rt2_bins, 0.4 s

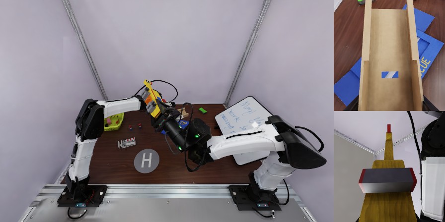R 187 48 389, 71 59 39, -6 60 -80, 44. L 400 0 135, 25 -63 -74, -95 -30 -7, 64. Camera -171 0 651, 78 1 -63, 0 -100 -1

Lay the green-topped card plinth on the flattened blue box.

0 128 128 128 128 128 128 255 137 98 107 127 131 127 123
